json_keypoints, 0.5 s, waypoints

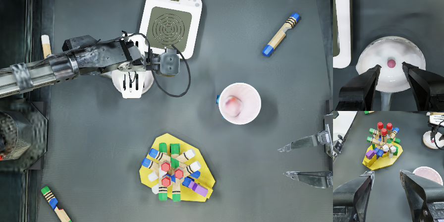R -47 -197 258, -14 84 -53, 99 17 1, 37. L 164 123 42, 1 -3 -100, -100 0 -1, 32. Camera 7 -5 863, 7 6 -100, 0 -100 -6
{"right": {"points": [-30.0, -297.8, 321.7, -75.1, -202.3, 258.0, -18.5, -192.5, 258.5]}, "left": {"points": [162.1, 127.1, 162.0, 137.3, 122.9, 41.8, 189.7, 123.2, 42.4]}}

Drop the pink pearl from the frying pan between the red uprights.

{"right": {"points": [-29.9, -297.8, 321.7, -75.4, -202.3, 258.0, -18.0, -192.4, 258.5]}, "left": {"points": [161.7, 131.0, 139.0, 136.1, 130.0, 18.9, 188.4, 130.3, 19.1]}}
